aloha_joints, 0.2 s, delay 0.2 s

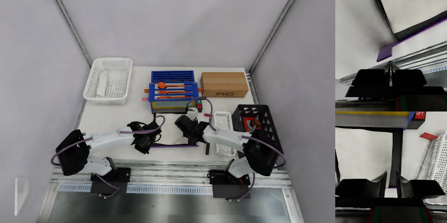R joints 53 84 46 -26 31 41, 237 -104 64, 65 0 -76, 6 -100 5, 25. L joints -55 79 44 -48 -5 -28, 117 137 45, 15 -6 -99, -45 -89 -1, 0. Camera -171 2 960, 51 2 -86, 3 -100 0
[-0.964, 1.380, 0.774, -0.842, -0.096, -0.480, 0.00, 0.923, 1.466, 0.810, -0.450, 0.546, 0.723, 0.30]

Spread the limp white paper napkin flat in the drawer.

[-0.964, 1.380, 0.774, -0.842, -0.096, -0.480, 0.00, 0.960, 1.596, 0.849, -0.354, 0.561, 0.783, 0.29]
